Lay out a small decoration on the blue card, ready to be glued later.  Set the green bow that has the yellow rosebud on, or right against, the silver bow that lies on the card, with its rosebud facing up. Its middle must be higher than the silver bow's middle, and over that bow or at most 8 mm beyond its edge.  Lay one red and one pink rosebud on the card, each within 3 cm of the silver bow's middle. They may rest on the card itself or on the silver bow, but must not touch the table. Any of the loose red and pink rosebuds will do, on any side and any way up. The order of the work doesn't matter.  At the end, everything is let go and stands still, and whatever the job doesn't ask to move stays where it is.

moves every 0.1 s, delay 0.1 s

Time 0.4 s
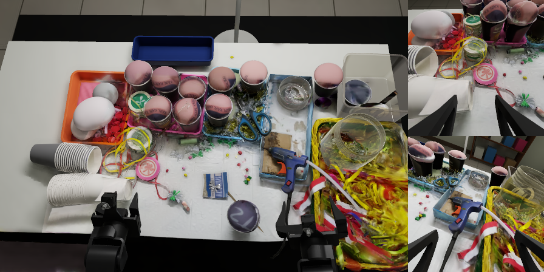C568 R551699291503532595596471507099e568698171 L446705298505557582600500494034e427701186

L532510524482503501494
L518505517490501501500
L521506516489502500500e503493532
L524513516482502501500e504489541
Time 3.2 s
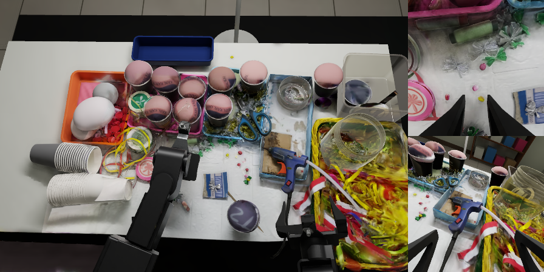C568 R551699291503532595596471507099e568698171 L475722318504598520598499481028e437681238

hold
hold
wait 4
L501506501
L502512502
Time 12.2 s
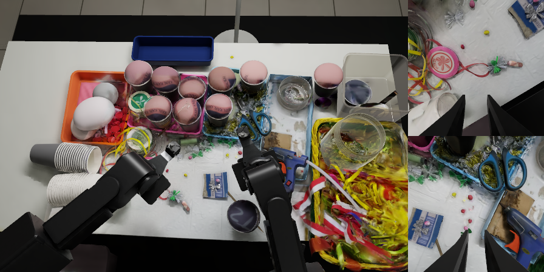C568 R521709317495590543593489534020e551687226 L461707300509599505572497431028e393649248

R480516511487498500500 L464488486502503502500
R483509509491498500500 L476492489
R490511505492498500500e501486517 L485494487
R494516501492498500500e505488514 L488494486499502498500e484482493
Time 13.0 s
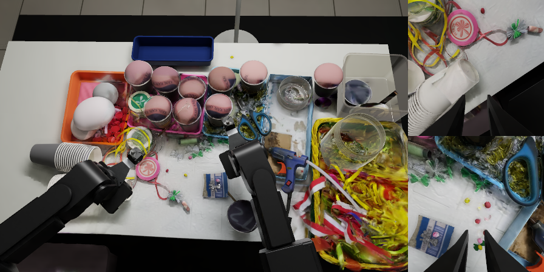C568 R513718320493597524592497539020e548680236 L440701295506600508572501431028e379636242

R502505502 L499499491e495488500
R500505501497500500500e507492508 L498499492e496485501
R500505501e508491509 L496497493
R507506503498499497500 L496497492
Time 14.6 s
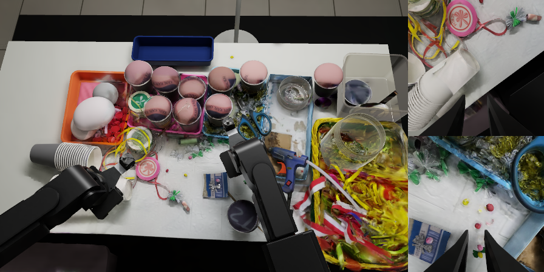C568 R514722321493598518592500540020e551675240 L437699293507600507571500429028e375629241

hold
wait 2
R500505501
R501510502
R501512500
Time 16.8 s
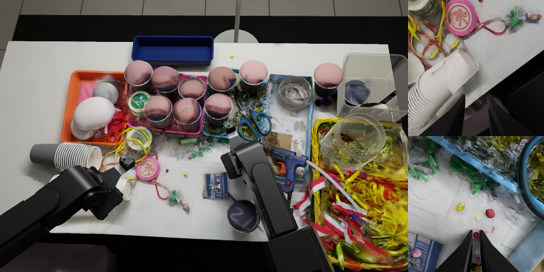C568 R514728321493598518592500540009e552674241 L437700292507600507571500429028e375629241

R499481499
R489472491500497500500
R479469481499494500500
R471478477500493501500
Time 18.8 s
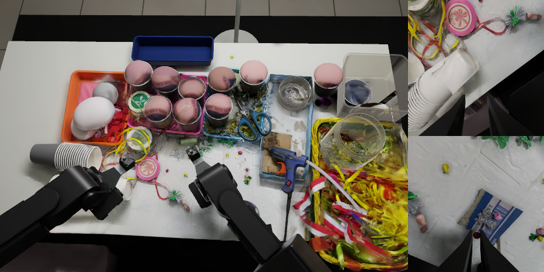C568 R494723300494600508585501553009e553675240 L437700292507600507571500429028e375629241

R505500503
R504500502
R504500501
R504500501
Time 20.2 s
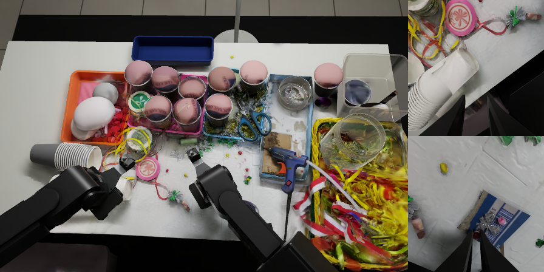C568 R495726300495600508585500553009e554673242 L437700292507600507571500429028e375629241

R503501501500500500514
R502501500500500500509
R501501500500500500505
hold
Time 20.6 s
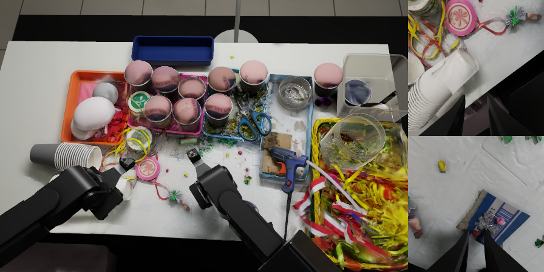C568 R495726301495600508585500553019e555672243 L437700292507600507571500429028e375629241

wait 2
R500498500500500500509
R500496500500500500509
R500490500500500500506
R499485500e507489508
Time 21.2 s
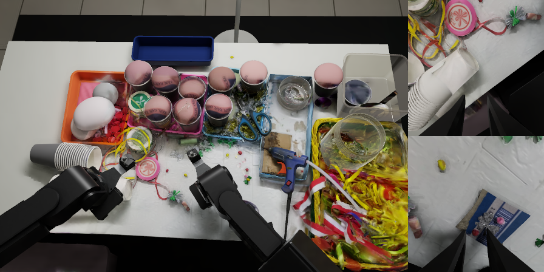C568 R496726300496600507585500553027e556671243 L437700292507600507571500429028e375629241

R508478507500502500500e513483512
R520474513500502498500
R527483514499504500500
R530492513499505500500
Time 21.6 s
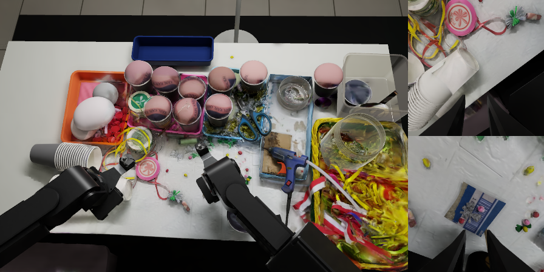C568 R504719304498600505588499548027e561666246 L437700292507600507571500429028e375629241

R530497512498505499500e519481508
R521497510498503500500e514479511
R524498513500502496500
R518503507499503498500
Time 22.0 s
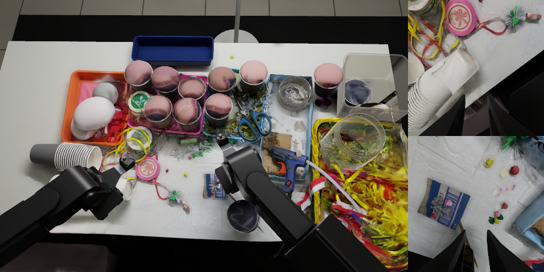C568 R514718308499600503590500543027e567660248 L437700292507600507571500429028e375629241

R515505504498502499500
R513503504498502499500e507486506
R511501505e506483508
R510501506
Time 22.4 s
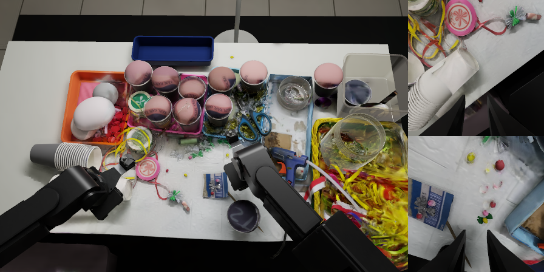C568 R519719309500600501591500541027e568658249 L437700292507600507571500429028e375629241

R504506501499501499500
R501510498
R498510497e497494505
R497509496e498492506
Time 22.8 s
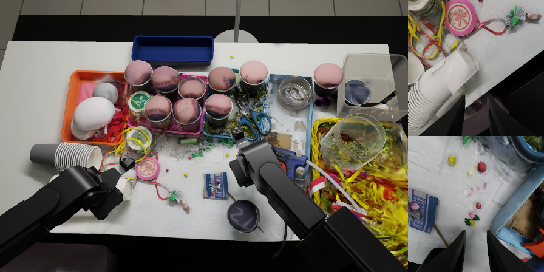C568 R520722309499600500592501539027e569655251 L437700292507600507571500429028e375629241

R500505500
R500501502
hold
R498500500
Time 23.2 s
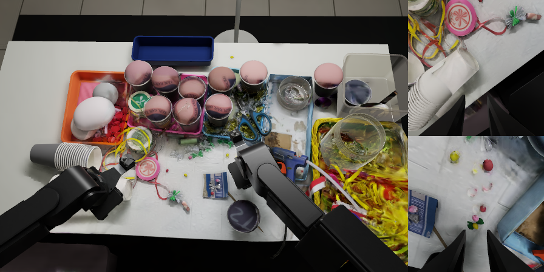C568 R520723309501600500592499540027e568654252 L437700292507600507571500429028e375629241

R498500500
R498499500
R497499500
R497499500
R498500499
hold
R498505499
R497510499500501501500
R499511498
R497509497
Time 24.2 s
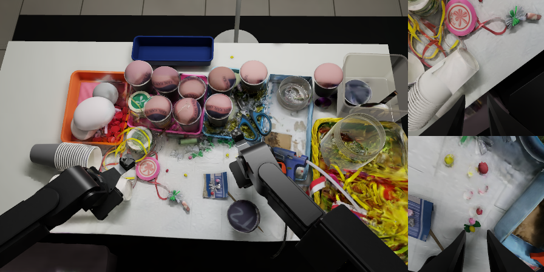C568 R521724311501600501592499539027e568654252 L437700292507600507571500429028e375629241

R495507497e496495504
R495507496e496494504
R501504499500499497500
R500497503
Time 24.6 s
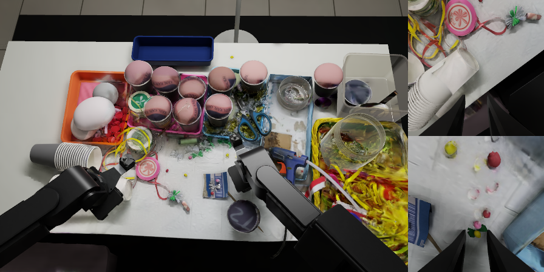C568 R520728309500600499592500539027e567653252 L437700292507600507571500429028e375629241

R498497502501500500495
R497500500500499500495
R497500499500499500490
R497500500500500500490
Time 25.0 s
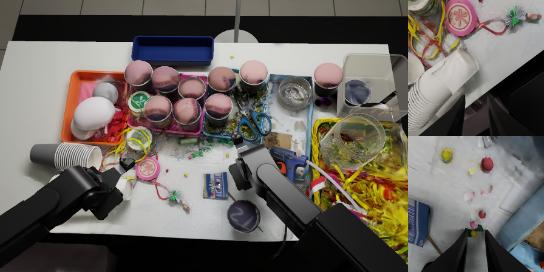C568 R520727309500600500592500539019e567653253 L437700292507600507571500429028e375629241

R497500499500500500491
R498500500500500500493
R499501499500499500494
R500501500500500500495
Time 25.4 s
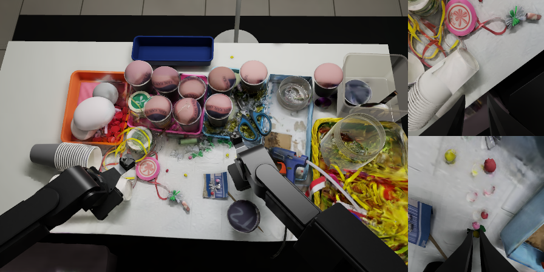C568 R520727309500600500592500539008e567653253 L437700292507600507571500429028e375629241

R500501500500500500495
R500501499500500500495
R501492499500500500505
R500483499
R487472499501502501500
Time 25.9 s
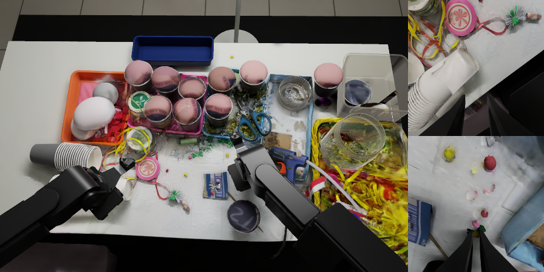C568 R519726308501600498592500539008e566652253 L437700292507600507571500429028e375629241

R477465499502505501500
R466475496502504502500
R458487493502502502500e478491510
R457495490501500502500e475492510
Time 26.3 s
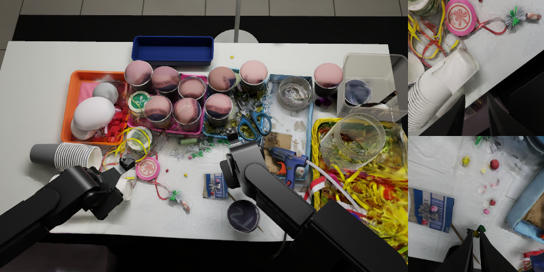C568 R510719307500600498596500527008e564650255 L437700292507600507571500429028e375629241

R473494495502498500500
R482497497501501500500
R485500497
R482501496501500501500
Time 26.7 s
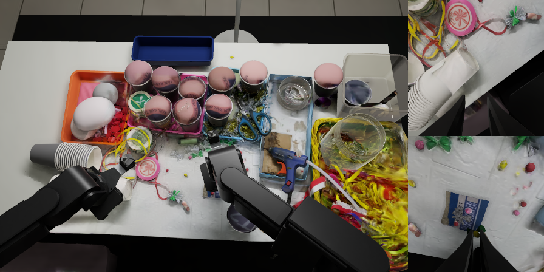C568 R501718305500600499596500527008e557649257 L437700292507600507571500429028e375629241

R487503497501501500500e488493505
R495503499e493490505
R502502502501501498500
R501502505
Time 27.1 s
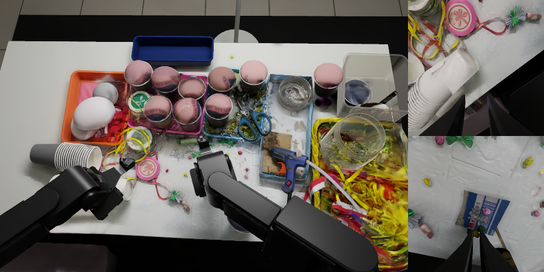C568 R497719304500600499596500526008e553648258 L437700292507600507571500429028e375629241

R500506503
R500506501e496496502
R500505500e496495503
R503505501
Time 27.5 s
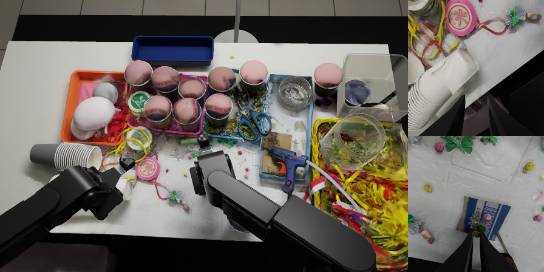C568 R496722304499600499597501526008e552648259 L437700292507600507571500429028e375629241

R502500505
R501499503
R500498502
R500498502
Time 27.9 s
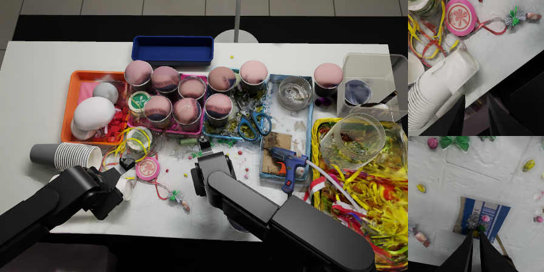C568 R497723304500600500597500525008e552647259 L437700292507600507571500429028e375629241

R500498502
R500498502
R500498502
hold
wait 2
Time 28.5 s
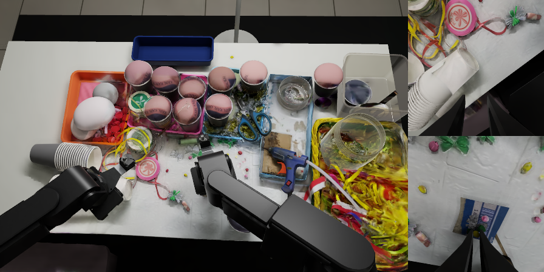C568 R497722305500600500597500525008e552647259 L437700292507600507571500429028e375629241

hold
R500504500
R500508500
R500509498
R501508497
R501505497
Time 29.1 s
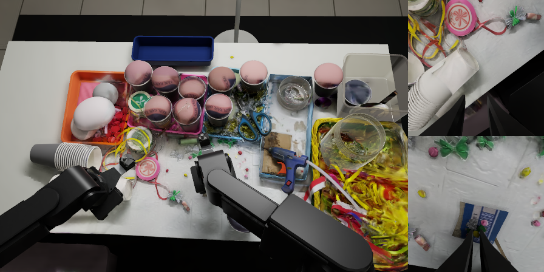C568 R497723306500600501597500525008e551647259 L437700292507600507571500429028e375629241

R501505497
R500504497499500499514
R500504496499501499510
R499504497499500500506
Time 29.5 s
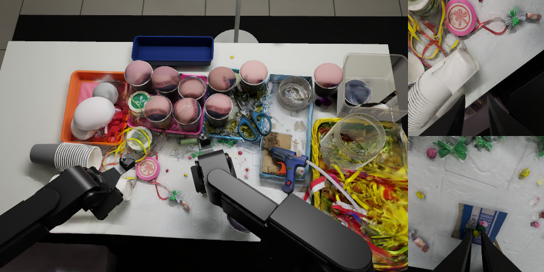C568 R497723306501600502597499525018e551647259 L437700292507600507571500429028e375629241

R500503497
R501503497
R501503498
R501500498500501500510
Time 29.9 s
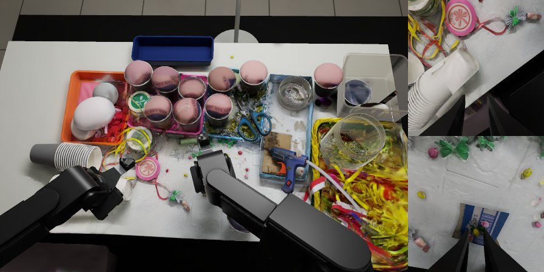C568 R497723306500600501597499526018e550647259 L437700292507600507571500429028e375629241

R501497499500501500510
R500491499500499500506
R499486500e504487505
R497476499501498501523e508482507
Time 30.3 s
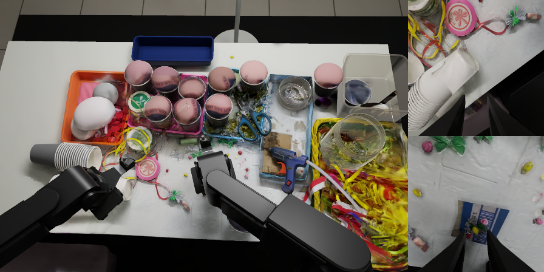C568 R496724303500600497597501523027e551646259 L437700292507600507571500429028e375629241

R502467502503498499523
R506461496503498500512
R507463487502498501500
R504471487502497501500
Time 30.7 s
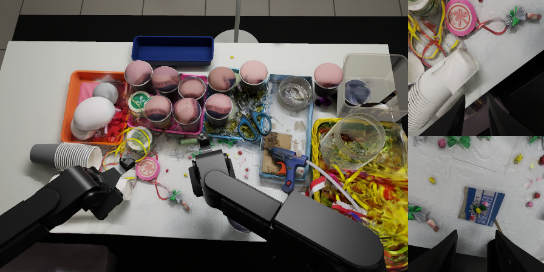C568 R497712301501600499597500522049e554641261 L437700292507600507571500429028e375629241

R501476492502497501500e511478505
R500484497502497501500e505482505
R504488504503497499500
R505496503
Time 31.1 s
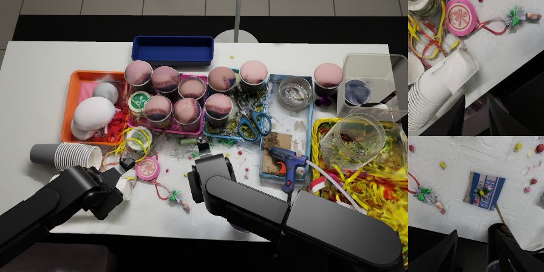C568 R497707298500600499597501524049e558636262 L437700292507600507571500429028e375629241

R504497502
R504497502
R504497502
R503496502
R501496502
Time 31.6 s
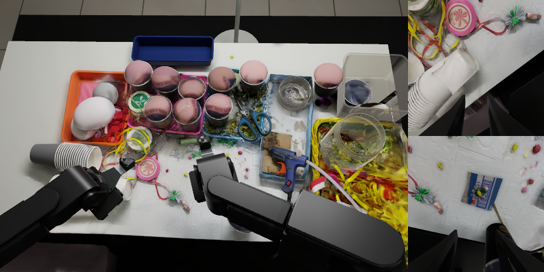C568 R498707298500600499597500524049e558636262 L437700292507600507571500429028e375629241

R500497501
hold
hold
hold
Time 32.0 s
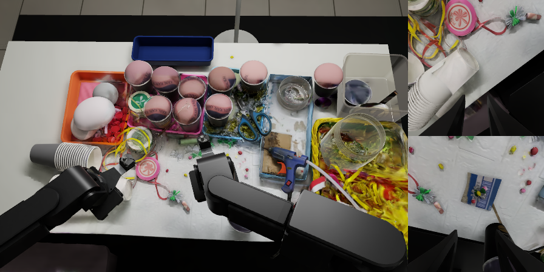C568 R498706298500600500597500525049e559636262 L437700292507600507571500429028e375629241

hold
hold
hold
hold
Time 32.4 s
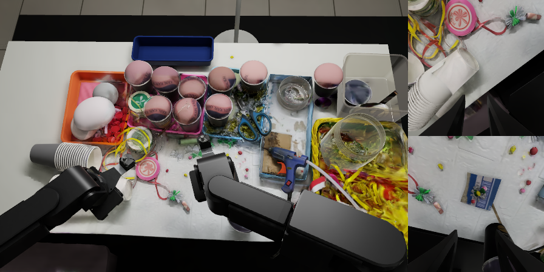C568 R498706298500600500597500525049e559636262 L437700292507600507571500429028e375629241

hold
hold
hold
hold
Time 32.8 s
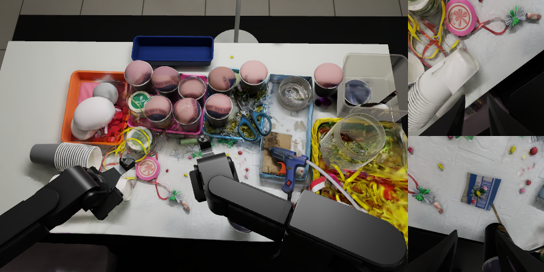C568 R498706298500600500597500525049e559636262 L437700292507600507571500429028e375629241

hold
hold
hold
hold
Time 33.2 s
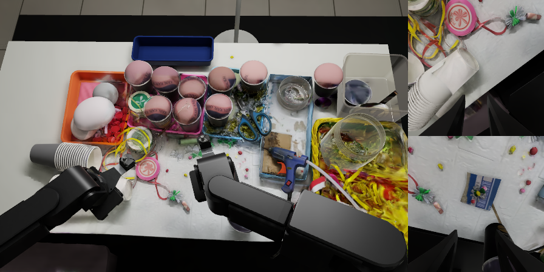C568 R498706298500600500597500525049e559636262 L437700292507600507571500429028e375629241

done
